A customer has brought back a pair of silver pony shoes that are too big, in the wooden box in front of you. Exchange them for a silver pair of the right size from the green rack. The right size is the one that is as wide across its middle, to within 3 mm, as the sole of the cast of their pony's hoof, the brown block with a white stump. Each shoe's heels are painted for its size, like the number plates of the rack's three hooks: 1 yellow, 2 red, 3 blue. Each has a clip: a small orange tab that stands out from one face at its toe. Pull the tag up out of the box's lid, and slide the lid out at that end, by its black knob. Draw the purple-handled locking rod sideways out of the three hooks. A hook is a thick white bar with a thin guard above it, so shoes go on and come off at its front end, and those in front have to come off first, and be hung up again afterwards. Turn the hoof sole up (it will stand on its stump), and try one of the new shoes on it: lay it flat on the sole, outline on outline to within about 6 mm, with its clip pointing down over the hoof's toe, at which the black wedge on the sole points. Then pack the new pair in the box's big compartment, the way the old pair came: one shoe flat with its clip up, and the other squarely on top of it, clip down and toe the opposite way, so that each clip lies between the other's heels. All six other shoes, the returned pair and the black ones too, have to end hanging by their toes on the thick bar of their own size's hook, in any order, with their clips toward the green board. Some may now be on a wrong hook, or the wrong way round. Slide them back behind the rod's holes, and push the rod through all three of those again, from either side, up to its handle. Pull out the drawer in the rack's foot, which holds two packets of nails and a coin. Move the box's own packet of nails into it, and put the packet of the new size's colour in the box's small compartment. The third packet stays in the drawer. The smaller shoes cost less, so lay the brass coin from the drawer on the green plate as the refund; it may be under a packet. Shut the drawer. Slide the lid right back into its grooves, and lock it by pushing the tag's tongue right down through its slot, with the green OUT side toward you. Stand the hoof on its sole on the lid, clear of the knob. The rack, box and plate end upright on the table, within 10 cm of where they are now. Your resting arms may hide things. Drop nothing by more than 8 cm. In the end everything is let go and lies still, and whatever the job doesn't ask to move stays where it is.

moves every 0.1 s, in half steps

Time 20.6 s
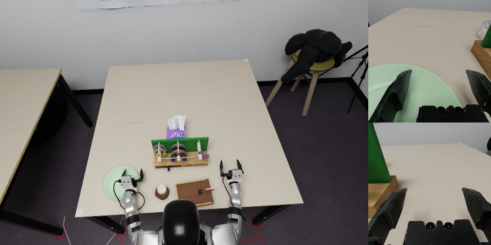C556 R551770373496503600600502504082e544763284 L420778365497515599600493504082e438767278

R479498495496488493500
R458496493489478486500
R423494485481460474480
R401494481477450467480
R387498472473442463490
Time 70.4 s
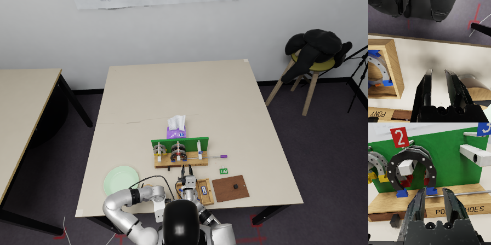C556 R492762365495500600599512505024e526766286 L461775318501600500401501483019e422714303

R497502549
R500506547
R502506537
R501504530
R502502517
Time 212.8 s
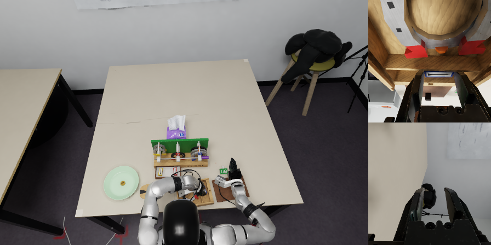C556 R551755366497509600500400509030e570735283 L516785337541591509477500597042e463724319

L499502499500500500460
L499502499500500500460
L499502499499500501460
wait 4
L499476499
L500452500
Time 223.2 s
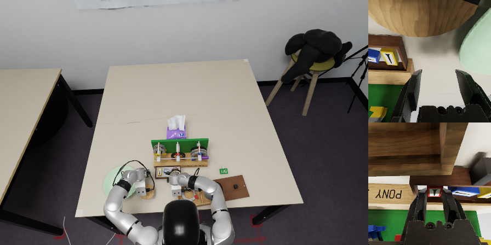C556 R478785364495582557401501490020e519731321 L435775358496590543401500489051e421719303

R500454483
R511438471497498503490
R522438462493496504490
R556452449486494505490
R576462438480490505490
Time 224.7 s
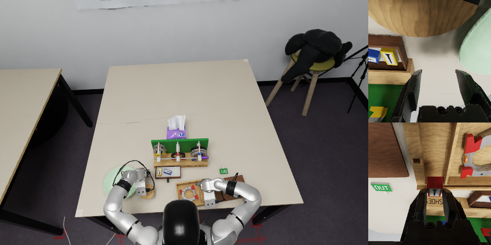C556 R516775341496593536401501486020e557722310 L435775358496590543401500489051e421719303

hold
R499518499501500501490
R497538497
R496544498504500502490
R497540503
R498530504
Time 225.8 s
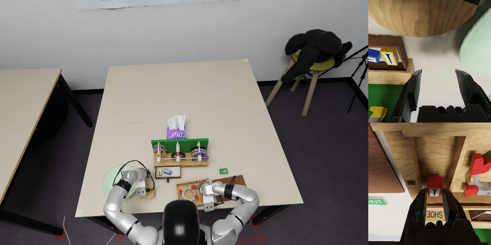C556 R516784340495593537401501486020e557727310 L435775358496590543401500489051e421719303

hold
hold
R500502500501500501514 L530494494504504502482
L563490487510506502482
R500480500 L602490477514510500490
R499460499500500500496 L621490473516510499500
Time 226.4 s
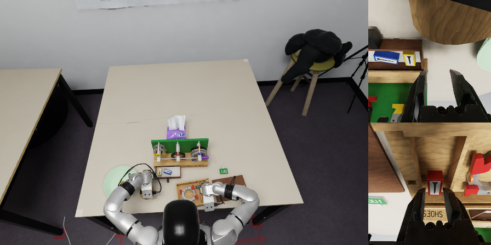C556 R516783341495592538401501486025e557727310 L446774356496588548400499493033e421721303

R499444499 L627504465516508499500
R497442494 L621518462516506499500
R497462494 L587528472516504499500
R497482494 L554530487514502500500
R500494497 L520520498510500502500
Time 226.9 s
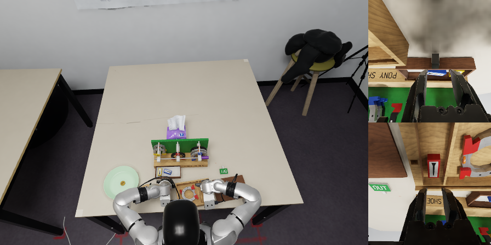C556 R515775340495592538401501486021e558722310 L467780349499583555400501497033e427728309

R501496499 L510506502
R501496499
R500496500
hold
hold
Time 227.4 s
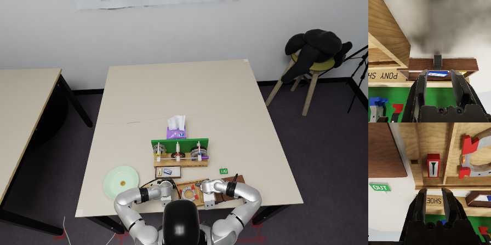C556 R515775340495592538401500486021e558722310 L467780349499582557400501497033e428729309

hold
hold
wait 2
L500516511
L499534523
L496530540
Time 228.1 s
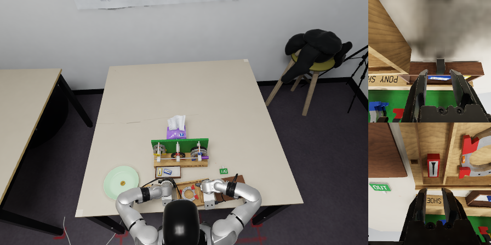C556 R515775340495592538401500486021e558722310 L468783351499582557400501498033e429731310

L495518552
L493506559
L494500564
L492498561
L493498559
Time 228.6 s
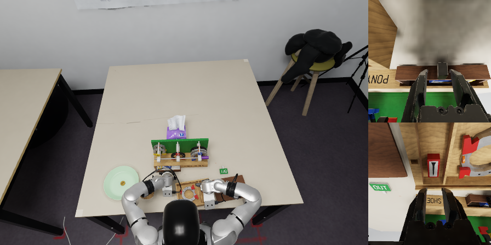C556 R515775340495592538401500486021e558722310 L468785364499582558400500499033e435730314

L492498546
L492498535
L492498521
L494496511
L496494507
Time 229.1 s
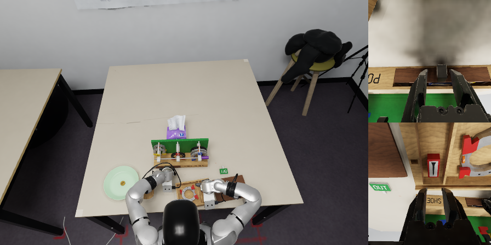C556 R515775340495592538401500486021e558722310 L468786369499583557400499499033e439730316

L496492507
L496492507
L496492507
L496494507
L497494506
L497496506
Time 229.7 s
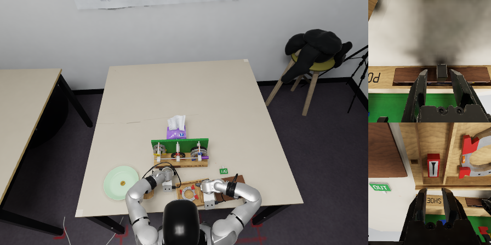C556 R515775340495592538401500486021e558722310 L468786369500583556400500499033e439730316

L497496506
L498496504
L498496504
L498496504
L498496504
L498496504
L498496504
L498496504
L498496504
L498496504
L498496504
R530500502494498500509 L497486489
R561502506489498500509 L498476474
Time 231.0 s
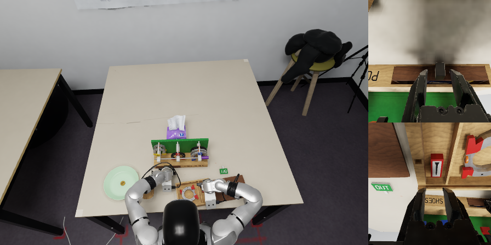C556 R519774341495593537401501486027e559721309 L466784369498582558400500497033e438729315

R593504505480496500505 L504468460
R606506501472492499500 L514474448496506498500
R617506498468494498500 L518492455492508500500
R623506499468494495500 L516504471492508500500
R627514494466498494500 L513510482493506498500
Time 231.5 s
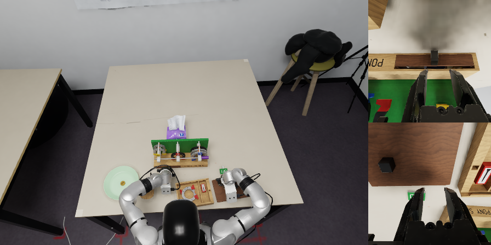C556 R542775342494598517402497483029e563716304 L466778364497580560400500496033e433727313

R629520490465502489500 L512512483493506498500
R601526490471504489500 L510512485494506500500
R579528491478506488500 L509512483493504501500
R547518494488504490500 L506512486494504500500
R528508495495502491500 L504508490
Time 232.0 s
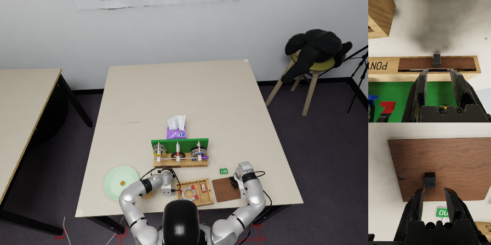C556 R558779341498600501401498485029e560718307 L467779363498581558400500498033e433727313

R514502495 L503504494
R509502497
R510502496
R510502496
R506502497
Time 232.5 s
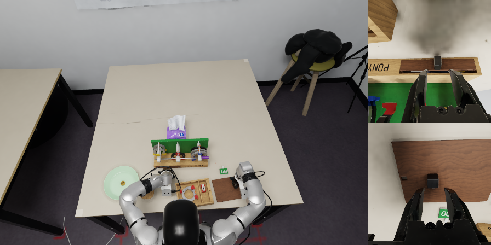C556 R559779341499600501401499485029e560718307 L467779362499582558400500499033e433727313

R504502499
hold
hold
hold
hold
R499520499
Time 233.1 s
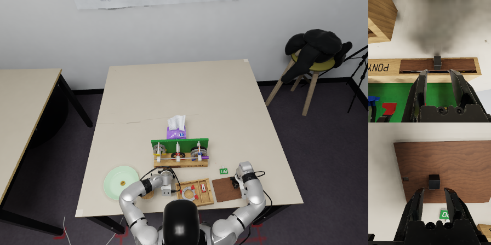C556 R559780341500600500401500485029e560719307 L467779362499582558400500498033e433727313

R499540501500498500500
R499542501
R501532504
R501516501
R501508501
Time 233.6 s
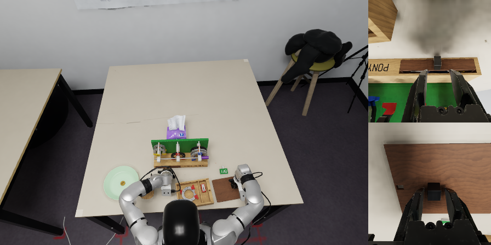C556 R559787341500600501401500484029e560722308 L467779362499582558400500498033e433727313

hold
hold
hold
hold
R499500499499500499471
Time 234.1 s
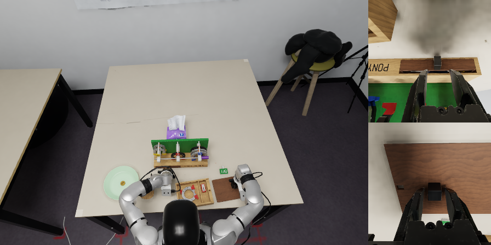C556 R559787341500600501401500484024e560722308 L467779362499582558400500498033e433727313

R499500499500500500471
R499500499499500501483
R499500499499500501483
R500500497500500500483
hold
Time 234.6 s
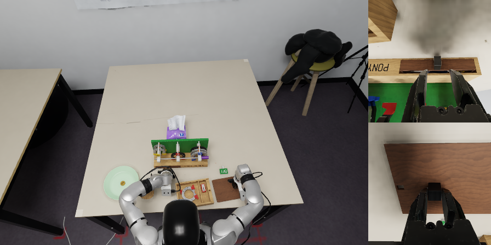C556 R559787341500600501401500484018e560722308 L467779362499582558400500498033e433727313

hold
hold
hold
R499482499 L500500492495490491500
R499462499499502501490 L499500482489480483500
R492458500 L502500468478466468492
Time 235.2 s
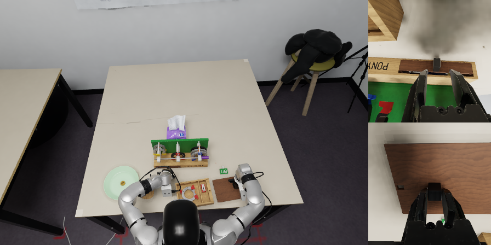C556 R560783340500600500401500485018e560721307 L467779360500584554401506490031e431728312

R484464501501502501490 L505498459473458460492
R477480499 L508500454467452454495
R474486502 L511500451466450453500
R480492505e499484501 L511500451464450451500
R487496504e497484503 L512500452464450451500
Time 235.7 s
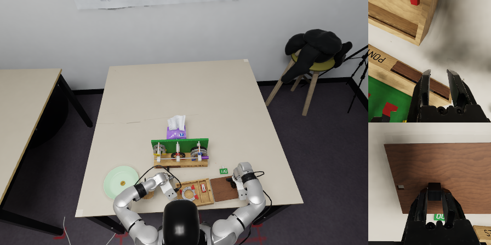C556 R556780340500600500401500485018e560719307 L467781350514593533419530450025e426730307

L514500454463450452500
L515500455463450452500
R497496503 L515498455463450452500
R497496506 L517498457463450452500
R498496504 L518496458464450451500
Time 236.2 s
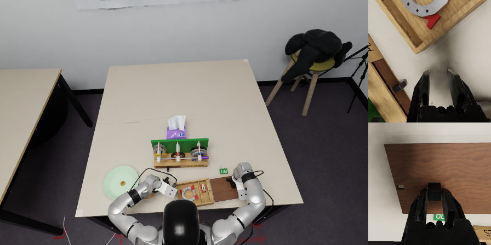C556 R556780340500600500401500486018e560717307 L468782340536592516458532415025e421734301

R500498503 L519496457464450451500
L524496458463450452500
Re497488503 L529496461463452452500
Re497486503 L532498467463456455500e491532467
L532498470466460458500e495532469
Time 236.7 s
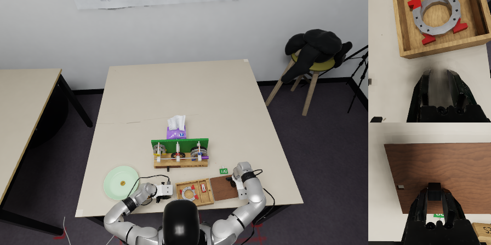C556 R556779340500600501401500485018e560716308 L472784330561579510503510401025e417738293

R500506494 L526494481478470468500
L520492489485480478500
L513496493492492488500
L507498493496498493500
L504500496
